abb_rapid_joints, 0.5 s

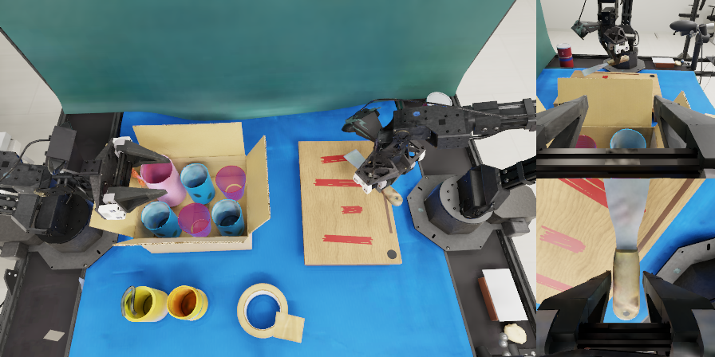R joints -12 -21 42 3 77 48, 34 -275 135, -8 -12 -99, 49 -87 6, 25. L joints 1 -54 70 2 -14 -4, 1 185 287, 0 -100 -2, -100 0 3, 60. Camera -283 -5 817, 45 -1 -89, -4 -100 -1
T_ROB_R: MoveAbsJ [-12.3,-20.5,42.0,3.1,76.5,47.7], vmax, fine, tool0;
T_ROB_R: g_MoveTo 24.9;
T_ROB_L: MoveAbsJ [0.7,-54.4,69.7,2.5,-14.3,-4.3], vmax, fine, tool0;
T_ROB_L: g_MoveTo 60.3;

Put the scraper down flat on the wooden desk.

T_ROB_R: MoveAbsJ [-14.0,-23.9,52.0,0.0,61.6,73.8], vmax, fine, tool0;
T_ROB_R: g_MoveTo 0.0;
T_ROB_L: g_MoveTo 60.6;
